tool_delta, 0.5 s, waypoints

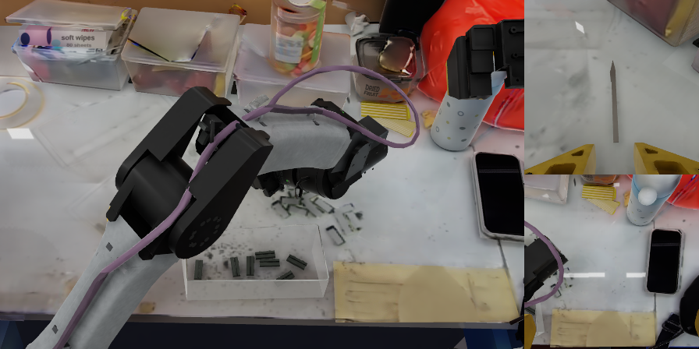R 266 394 399, -1 87 49, 100 -1 3, 94. L -10 664 508, -63 50 59, 69 0 73, 22. Camera 707, 1 82 58, 100 -2 0

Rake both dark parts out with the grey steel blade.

L491502529501499500499
